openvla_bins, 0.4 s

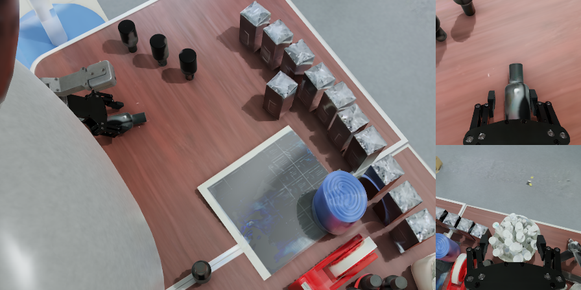R 366 192 633, 54 -36 76, 74 63 -24, 69. L -203 -57 1042, 64 12 76, 25 90 -35, 47. Camera 974, 0 -38 -93

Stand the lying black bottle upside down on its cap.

128 128 128 128 128 128 255 127 129 129 141 179 108 179
